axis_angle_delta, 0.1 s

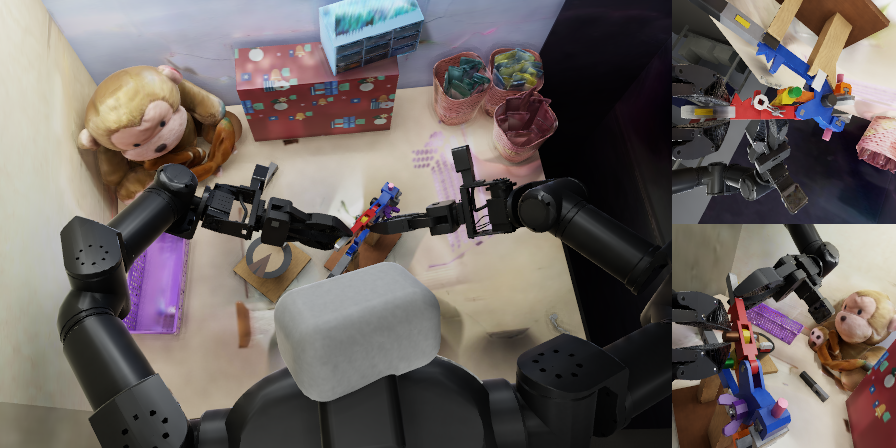R 392 -88 203, 10 91 -41, 45 -41 -79, 14. L 369 -23 230, -24 -94 -23, 33 -30 90, 17. Camera 6 15 1266, 35 -2 -93, -10 -99 -2

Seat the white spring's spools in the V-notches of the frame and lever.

right position: 0.0 0.0 0.0; gripper: 2.7
left position: 0.0 0.0 0.0; gripper: 0.0
